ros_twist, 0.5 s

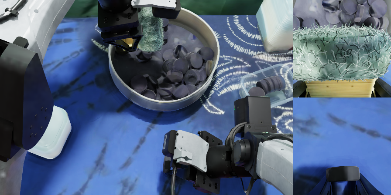R 171 -93 15, 13 70 -71, 98 -17 1, 30. L 390 -11 153, -1 -26 -97, -100 -2 2, 68. Camera 1 0 715, 41 -6 -91, -3 -100 5

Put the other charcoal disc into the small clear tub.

right_twist: {linear: {x: 0.155, y: -0.047, z: 0.164}, angular: {x: -0.19, y: -1.31, z: 0.21}}
right_gripper: {position: 0.000}
left_twist: {linear: {x: 0.000, y: 0.000, z: 0.000}, angular: {x: 0.00, y: 0.00, z: 0.00}}
left_gripper: {position: 0.028}
